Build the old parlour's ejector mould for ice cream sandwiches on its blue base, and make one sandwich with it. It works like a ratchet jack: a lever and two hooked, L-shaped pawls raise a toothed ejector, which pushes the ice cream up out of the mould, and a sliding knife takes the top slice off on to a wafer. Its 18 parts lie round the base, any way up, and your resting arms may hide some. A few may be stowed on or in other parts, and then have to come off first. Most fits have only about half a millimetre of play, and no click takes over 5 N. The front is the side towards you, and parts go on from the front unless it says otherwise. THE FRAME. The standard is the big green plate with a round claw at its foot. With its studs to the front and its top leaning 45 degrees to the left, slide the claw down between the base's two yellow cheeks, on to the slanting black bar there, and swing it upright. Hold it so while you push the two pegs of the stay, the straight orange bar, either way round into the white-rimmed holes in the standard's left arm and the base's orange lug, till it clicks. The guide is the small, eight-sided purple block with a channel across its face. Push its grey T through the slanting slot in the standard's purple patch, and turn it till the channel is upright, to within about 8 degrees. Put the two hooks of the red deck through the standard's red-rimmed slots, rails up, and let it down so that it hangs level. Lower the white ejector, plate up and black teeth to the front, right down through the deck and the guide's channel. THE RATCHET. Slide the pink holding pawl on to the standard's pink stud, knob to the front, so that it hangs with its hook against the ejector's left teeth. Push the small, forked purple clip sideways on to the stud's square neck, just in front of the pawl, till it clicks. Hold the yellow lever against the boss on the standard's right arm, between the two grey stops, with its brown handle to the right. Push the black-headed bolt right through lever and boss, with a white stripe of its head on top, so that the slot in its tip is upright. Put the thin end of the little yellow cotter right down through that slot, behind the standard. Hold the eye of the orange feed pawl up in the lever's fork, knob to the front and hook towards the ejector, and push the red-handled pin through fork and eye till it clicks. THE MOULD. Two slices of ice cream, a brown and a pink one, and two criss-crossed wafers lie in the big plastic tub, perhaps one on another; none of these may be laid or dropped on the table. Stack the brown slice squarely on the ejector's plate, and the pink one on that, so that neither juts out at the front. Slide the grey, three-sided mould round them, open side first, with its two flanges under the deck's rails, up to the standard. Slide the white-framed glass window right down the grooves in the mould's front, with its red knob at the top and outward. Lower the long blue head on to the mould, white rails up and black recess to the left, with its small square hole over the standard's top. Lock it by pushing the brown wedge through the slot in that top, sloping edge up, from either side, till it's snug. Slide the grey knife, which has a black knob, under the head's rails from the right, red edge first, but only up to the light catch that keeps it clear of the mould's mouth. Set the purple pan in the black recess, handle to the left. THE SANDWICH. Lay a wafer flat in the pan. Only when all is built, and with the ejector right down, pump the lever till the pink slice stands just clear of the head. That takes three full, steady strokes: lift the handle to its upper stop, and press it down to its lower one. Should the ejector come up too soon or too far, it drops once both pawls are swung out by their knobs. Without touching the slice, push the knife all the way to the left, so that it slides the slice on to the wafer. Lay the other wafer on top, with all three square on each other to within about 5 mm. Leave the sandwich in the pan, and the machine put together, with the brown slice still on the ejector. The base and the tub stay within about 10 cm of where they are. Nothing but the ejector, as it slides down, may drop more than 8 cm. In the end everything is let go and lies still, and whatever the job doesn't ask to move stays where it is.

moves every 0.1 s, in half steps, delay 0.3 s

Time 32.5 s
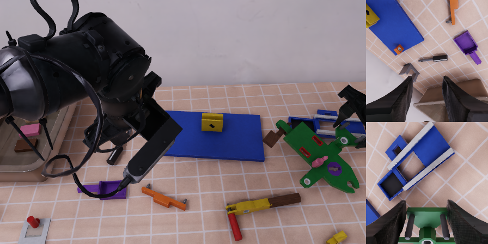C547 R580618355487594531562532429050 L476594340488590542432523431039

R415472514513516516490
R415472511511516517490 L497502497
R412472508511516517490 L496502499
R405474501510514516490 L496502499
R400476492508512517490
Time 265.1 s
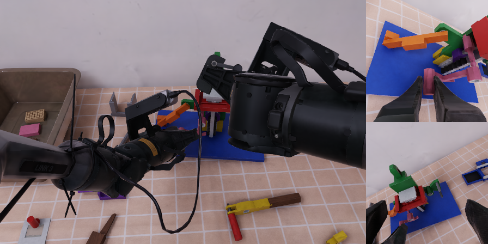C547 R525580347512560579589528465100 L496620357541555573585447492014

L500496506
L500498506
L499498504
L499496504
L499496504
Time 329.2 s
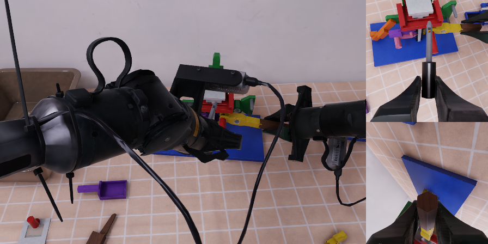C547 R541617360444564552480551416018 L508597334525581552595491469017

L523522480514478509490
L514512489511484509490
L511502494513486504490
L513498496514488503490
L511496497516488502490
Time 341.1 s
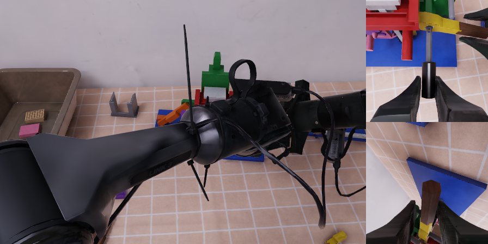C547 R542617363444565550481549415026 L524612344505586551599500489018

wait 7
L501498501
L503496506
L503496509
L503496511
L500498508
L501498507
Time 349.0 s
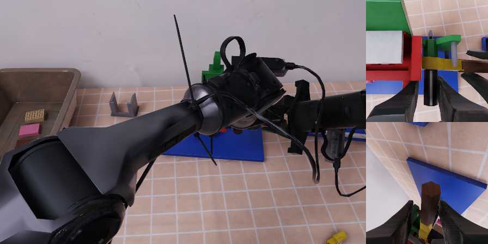C547 R542617363444565550481549415031 L524611358506585552599499490024

R538464459 L499498484
R547470439496488493500 L496474479
R549484430494482489500 L495452472500500497500
R550506414492472483500 L485434473503498492500
R550522403490466479500 L476426479504496487500
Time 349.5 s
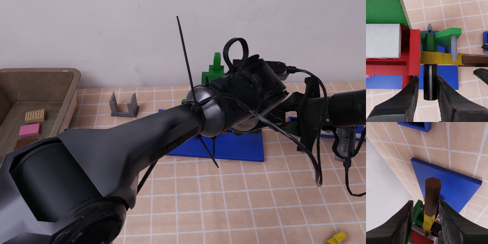C547 R546613361444565551481550415031 L524611356505586550599500490023

R557532384485460476500 L463428491510494479500
R562538372483454474500 L455430503513494470500
R566538356478452474500 L438426508517490461540
R567538346475450474500 L424422508520490455540
R567532341470454479500 L410418491523488449540
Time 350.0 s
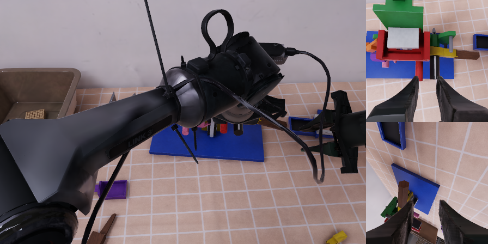C547 R557614344444574536503546411031 L520598350510584553599495490023

R565528341469456480500 L403418478526488444540
R542518389477470489500 L435442483519490459530
R519510436487482493500 L473466496511494475513
R504504470494490497500 L497488503503498489500
R500500483497494500500 L503498503
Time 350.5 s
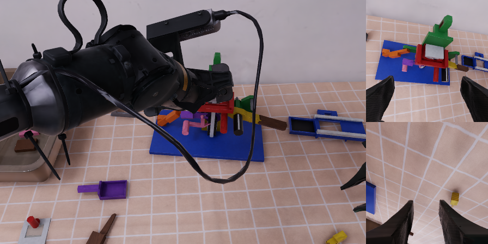C547 R571620316450586507535528410031 L502582348528571565594467495093

R499502484
R499502484 L501498504
R499502487 L499498504
R500500492
hold
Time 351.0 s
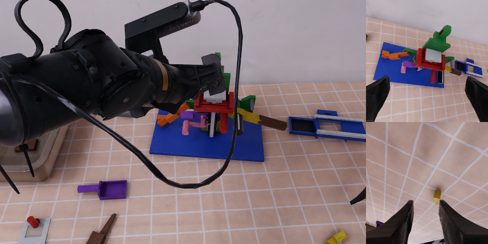C547 R573620312451587502540525412031 L500580347532567567592460495100

hold
hold
hold
R492514497489500497500
R484528493477500497500
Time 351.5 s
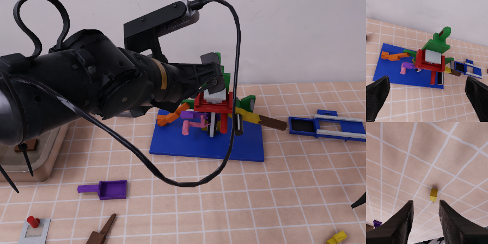C547 R573620311450587501541524412031 L500580348533566567591460495100

R482538490473502496500
R483538494476502496500
R486532497479502496500
R489528503484502496500
R493520507490502496500
R494518506493502496500
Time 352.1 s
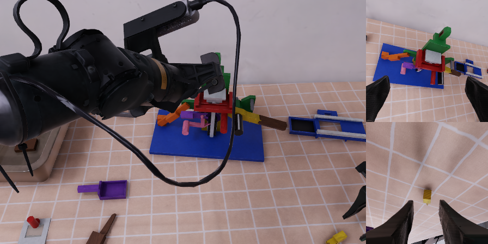C547 R570625308452587488542511410031 L500580348533566567591460495100

R494518506494502497500
R493520507494502497500
R493522507494502497500
R494520506494502497500
R497516508
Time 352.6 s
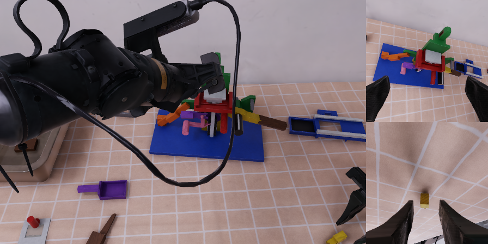C547 R568628306453587482542504409031 L500580348533566567591460495100

R499510510
R500508511
R500508511
R501508510500502497475
R501506507500502497475
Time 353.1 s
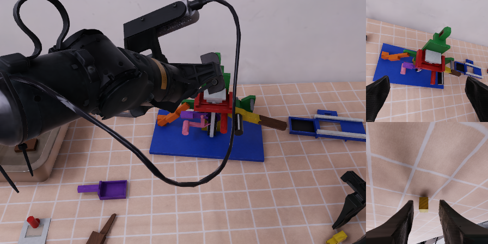C547 R567630306454586480542501409031 L500580348533566567591460495100

R500502506500500500488
hold
hold
hold
hold
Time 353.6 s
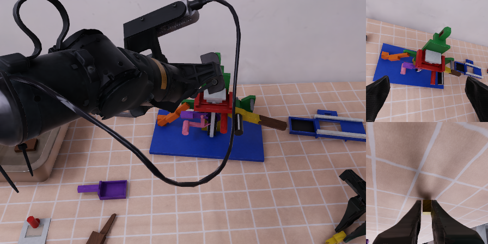C547 R567631307454587480541501409011 L500580348533566567591460495100

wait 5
R500490500506500500490 L494510514506502497500
R500478500510500501490 L487518530511502494500
R503458503523496500490 L474534548523508489500
R504440501535494499490 L466546559530512485500
R508446509535480487490 L462556546531518480500
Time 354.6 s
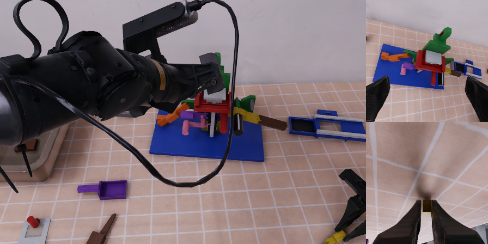C547 R567631307454587480542501409011 L499580349534565568591459494100

R511458517531470478490 L463558528530522476500
R515474535526460461490 L469550494524528470500
R521480555523452446490 L473542473521530465500
R515474578527456442490 L475528446516530459500
R508468588529458444490 L476520428513530453500
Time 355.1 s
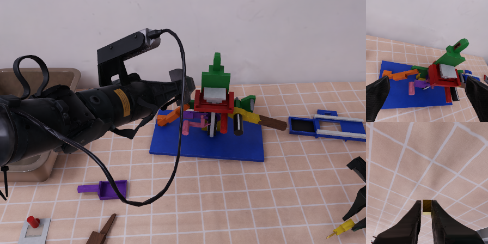C547 R569623310463592492553515417011 L490590357547546575584450478100

R495464592533464451490 L488510445506522466500
R484458595536466454490 L499504467503514480500
R467446600541466459490 L504502490500506494500
R453436606545466464490 L503506497
R431424604550466468490 L501510499
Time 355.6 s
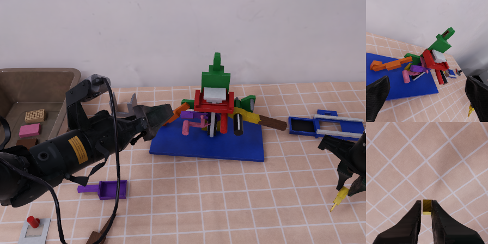C547 R570618325500600504581503441011 L485594347569523569563434459100

R419414603552466473490 L501510499
R409410590552468479490 L501510499
R403408579551470483490 L501508499
R406414562545474489490 L500504500
R411418549542476492490
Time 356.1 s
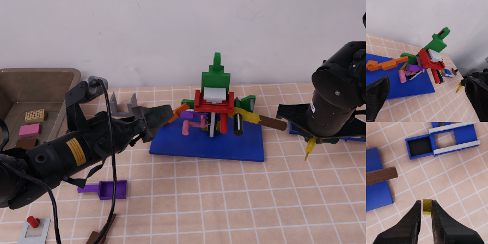C547 R557606346518591538593497464011 L485594347570522568561433458100

R418424536537480497490
R423428531534482497490
R425428524531482500490
R424428519531482500490
R449446511523488500490
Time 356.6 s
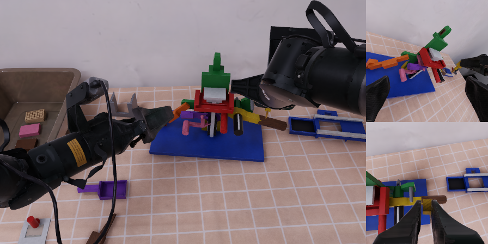C547 R537592358514575565598498482011 L485595347570522567561433458100

R475466506513494501490
R494480503507498501490
R503486503
R503486503
R504486501
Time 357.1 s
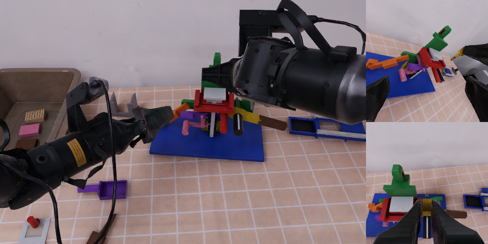C547 R525584360507565576600499491011 L485595347570522567561433458100

R504488501
R503490500
R503492500
R503492500
R503492500
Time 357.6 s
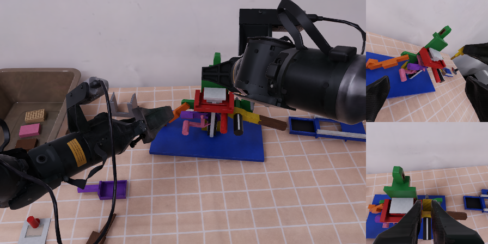C547 R525584361507564576600499492011 L485595347570522567561433458100

R503494500
hold
hold
hold
hold
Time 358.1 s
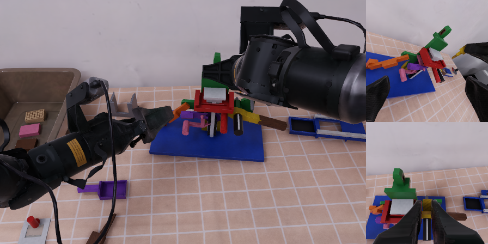C547 R526583361507564577600500491011 L485595347570522567561433458100

R499502507
R498502516
R500506531501500501490
R500512545
R500532548
R500542545494500497490
R497552531493500499490
R497552520493500496490
